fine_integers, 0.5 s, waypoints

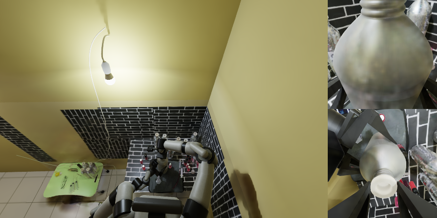R 375 2 283, 2 2 -100, 99 -13 2, 34. L 369 5 174, 71 -68 -19, -69 -72 0, 86. Camera -97 -24 1279, 70 3 -72, 5 -100 1
37487,205,28269,23570,20702,455,3353,36923,512,17440,19575,-7905,16186,8615

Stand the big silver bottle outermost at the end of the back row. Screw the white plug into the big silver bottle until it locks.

37201,-370,27897,27039,15950,171,2743,36652,255,17359,20195,-6924,16622,6042
